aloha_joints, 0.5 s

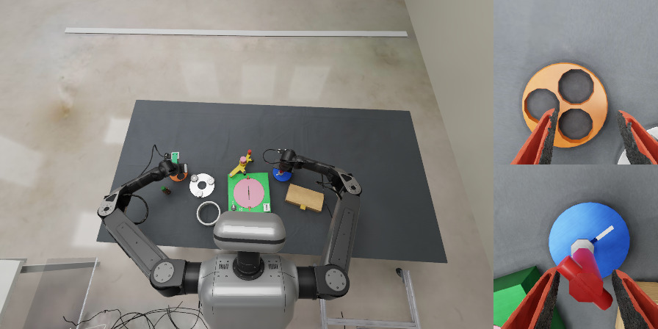R joints 27 153 -84 -23 -85 87, 501 -169 87, 16 -5 -99, -27 -96 1, 44. L joints -21 127 -79 34 65 -62, 498 389 59, 35 5 -94, 11 -99 -1, 50. Camera 78 5 1225, 37 1 -93, 3 -100 0
[-0.370, 2.210, -1.372, 0.602, 1.133, -1.084, 0.51, 0.477, 2.665, -1.472, -0.407, -1.482, 1.516, 0.46]

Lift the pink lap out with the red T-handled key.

[-0.370, 2.210, -1.372, 0.602, 1.133, -1.084, 0.51, 0.465, 2.664, -1.479, -0.419, -1.464, 1.502, 0.45]
